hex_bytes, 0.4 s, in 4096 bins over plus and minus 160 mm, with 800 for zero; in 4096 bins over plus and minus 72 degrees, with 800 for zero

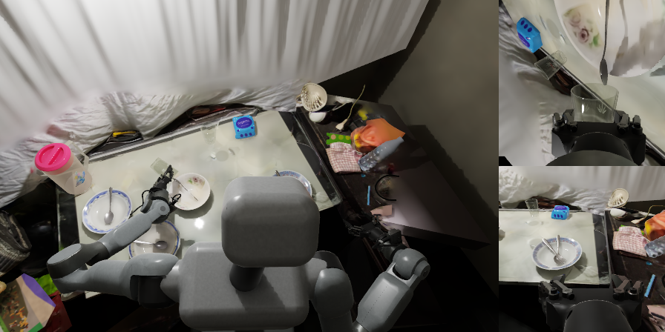R 454 1144 450, -31 58 76, 92 -2 39, 89. L -364 1233 705, -6 43 90, -66 66 -36, 71. Camera 1372, 2 86 51, 100 -3 0

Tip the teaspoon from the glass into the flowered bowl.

8008008008008008000007AA82083180D7EE81EA8A
